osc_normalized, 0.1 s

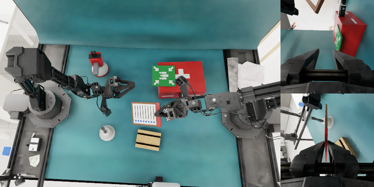R -46 -51 192, -9 84 -53, 48 -43 -77, 5. L 89 64 144, 22 -98 -3, -2 2 -100, 28. Camera -254 9 988, 34 2 -94, 5 -100 0

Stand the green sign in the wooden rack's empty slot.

[-0.062, 0.023, 0.000, -0.177, -0.079, 0.110, 1.00, 0.041, -0.033, -0.045, -0.007, -0.006, 0.033, 0.11]
